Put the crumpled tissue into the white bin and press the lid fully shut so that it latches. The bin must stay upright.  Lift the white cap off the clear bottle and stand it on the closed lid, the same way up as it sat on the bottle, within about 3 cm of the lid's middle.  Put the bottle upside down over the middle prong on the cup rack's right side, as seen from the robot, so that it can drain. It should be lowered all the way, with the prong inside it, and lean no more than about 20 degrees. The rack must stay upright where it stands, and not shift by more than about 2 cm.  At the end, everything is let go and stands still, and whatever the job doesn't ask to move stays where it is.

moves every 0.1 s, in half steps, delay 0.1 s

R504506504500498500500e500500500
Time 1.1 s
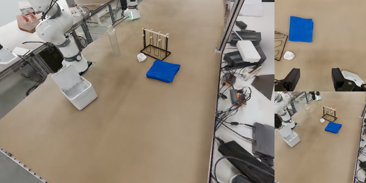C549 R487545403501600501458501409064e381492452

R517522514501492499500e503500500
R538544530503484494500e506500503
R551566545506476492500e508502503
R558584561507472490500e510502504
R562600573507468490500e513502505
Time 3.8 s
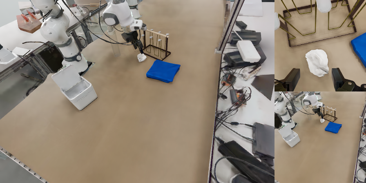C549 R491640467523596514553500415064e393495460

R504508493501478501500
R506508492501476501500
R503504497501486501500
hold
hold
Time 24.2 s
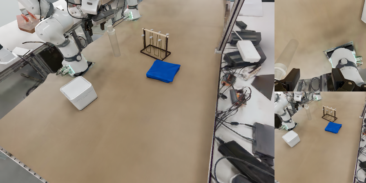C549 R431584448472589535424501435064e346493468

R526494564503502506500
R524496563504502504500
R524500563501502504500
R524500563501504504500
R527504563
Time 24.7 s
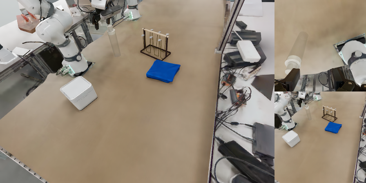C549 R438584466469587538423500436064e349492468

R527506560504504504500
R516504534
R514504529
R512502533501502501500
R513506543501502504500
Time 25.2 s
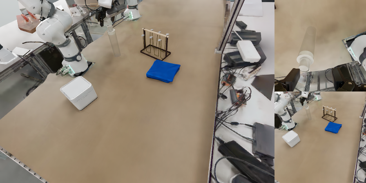C549 R442585478468586541422501438064e353492467

R511506520
R508504511503502503500
R505502517
R505504520501502504500
R507504516
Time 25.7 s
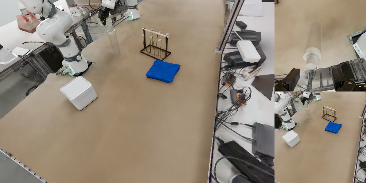C549 R444587484467584543421500439064e356491466

R507504510501502501500
R504502510
R503504511500500503500
R504504513501500504500
R504502507
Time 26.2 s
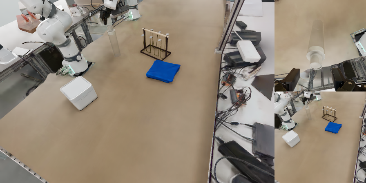C549 R446588487465582545420500439064e358491466

hold
hold
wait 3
R493514507
R488530514
R487542521
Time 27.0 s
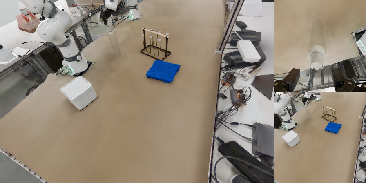C549 R444591489464582545420499440064e359491466

R488536520
R491526517
R496514510
R497514508
R496514507
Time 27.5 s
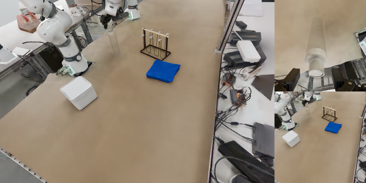C549 R442596492465582545420499440064e358491466

R496516510
R496512510
R496512510
R494514508
R497512508
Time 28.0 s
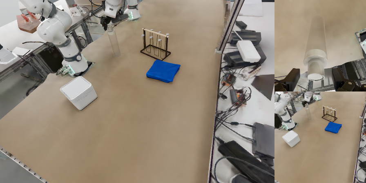C549 R441600494465582545420499440064e358491466

R500506506
hold
hold
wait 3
R500500500500500500460
R500500500500500500460
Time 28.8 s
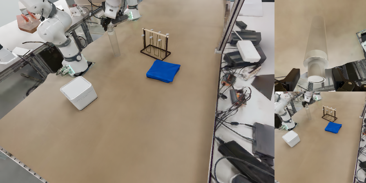C549 R441601494465582545420499440062e358491466

R500500500500500500460
R500500500500500500460
R500500500500500500460
R500500500500500500460
R500500500500500500463
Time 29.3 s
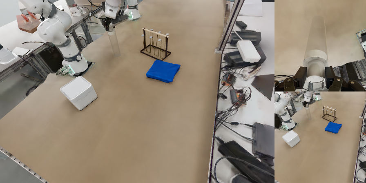C549 R441601494465582545420499440037e358491467

R500500500500500500463
R500476500500500500463
R500450500
R491436479
R480446459499502501490
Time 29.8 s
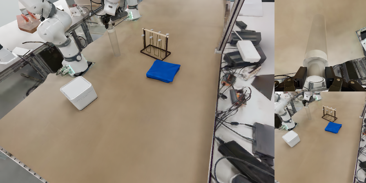C549 R440593494466582545420500439037e355491467

R474468441
R473480440500502500490
R472490439
R469494436
R470498434499502501490
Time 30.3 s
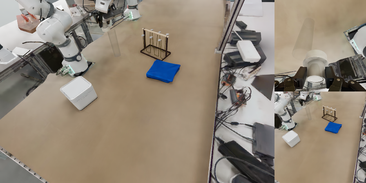C549 R434588478467582546419500441037e348493468

R472502436
R472506436
R470506437
R472506436500502500490
R470508437
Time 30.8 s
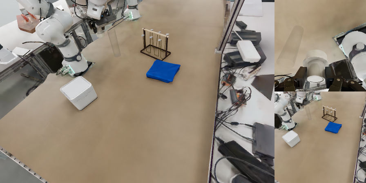C549 R427589461467582546418500443037e346493468

R470510437
R470510437
R473512437
R472512436501502501490
R473514437
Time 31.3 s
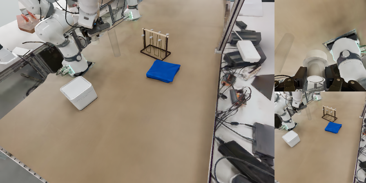C549 R419593445468582547417500444037e347493467

R474514436
R474516436
R474516436499502501490
R473516434
R473516437
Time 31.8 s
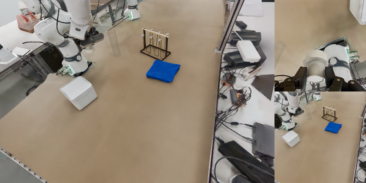C549 R413597429469582547416500445037e351492464

R473516437
R473518437
R474518436500502500490
R474518436
R473518437
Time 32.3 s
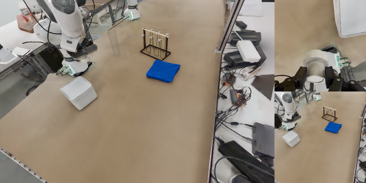C549 R406602413470583548416500446037e357491458

R474520439
R474520439500502503490
R473520437
R473520437
R474520439500502500490
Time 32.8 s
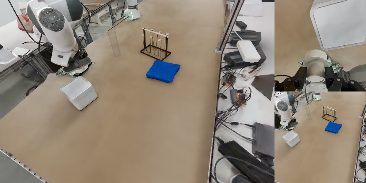C549 R400607399469582548415499447037e364491451

R484512463
R485510467
R487512466
R482514459
R488508476
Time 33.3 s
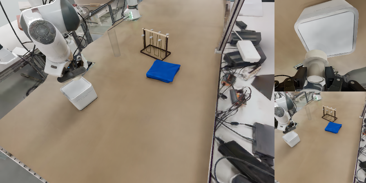C549 R395612388470582548415500448037e370492445

R493504484500502500490
R492506483
R491510479
R493508481
R496504487
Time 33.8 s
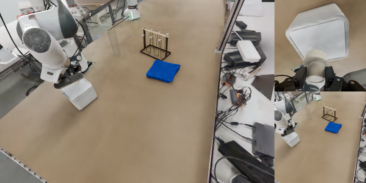C549 R393614384471582549414500448037e373493442

R493504487
R493506487500502500490
R495506486
R497502491
R499500496
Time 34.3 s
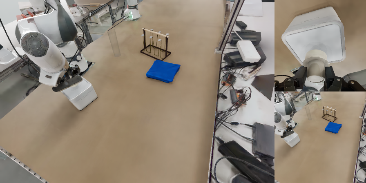C549 R392615381471582549414500449037e375493440

hold
hold
R499508499
R499514499
R501518499
R501512499
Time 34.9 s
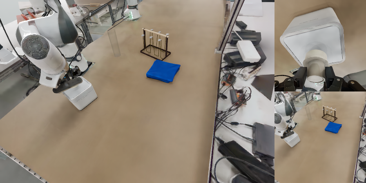C549 R392617381471582549414500449037e376493439

R500510500
R500512500
R500514500
R500508500500500500514
R500502500500500500513
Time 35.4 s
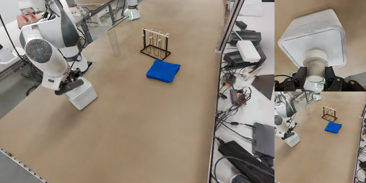C549 R392620381471582549414500449037e377494438

R500500500500500500513
R500500500500500500509
hold
hold
hold
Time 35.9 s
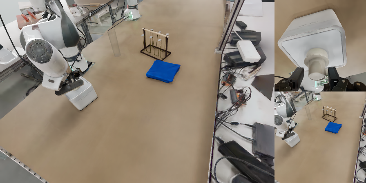C549 R392620381471582549414500449050e377494437

R507478487500500500514
R515458475500500500514
R527436477510504504512
R534434487520506509506
R544452511524506510500
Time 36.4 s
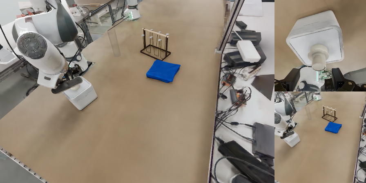C549 R397609377470578555413501451064e380495436

R546466534524506510500
R540480556520506509500
R536486555515506507500
R533494557514506506500
R531498561514504506500
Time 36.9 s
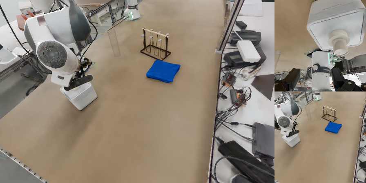C549 R407603390468565569410503456064e387498431

R531502561513504507500
R531502561511504506500
R530502560510504504500
R528504561510504504500
R528504564511504506500
